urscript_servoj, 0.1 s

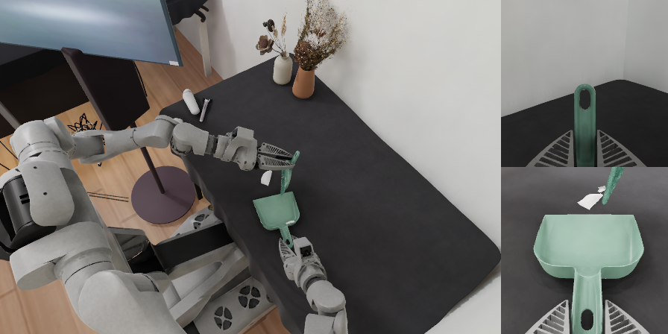R joints 26 -75 -154 -99 57 14 35, 464 -193 38, 24 72 -65, 95 -31 0, 30. L joints 80 34 20 -134 -40 46 7, 580 -24 197, 77 -58 -29, -60 -80 -1, 19. Camera 150 -450 1113, 29 44 -85, 83 -55 0
servoj([0.4572, -1.3095, -2.6941, -1.7217, 0.9961, 0.2401, 0.6042]) # right
rq_move(192) # right
servoj([1.4040, 0.5906, 0.3566, -2.3458, -0.7034, 0.7976, 0.1283]) # left
rq_move(215) # left

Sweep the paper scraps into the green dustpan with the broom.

servoj([0.4322, -1.2094, -2.6596, -1.6417, 1.0423, 0.2445, 0.6604]) # right
rq_move(255) # right
servoj([1.4757, 0.8059, 0.1846, -2.1980, -0.7213, 0.5862, -0.2876]) # left
rq_move(255) # left
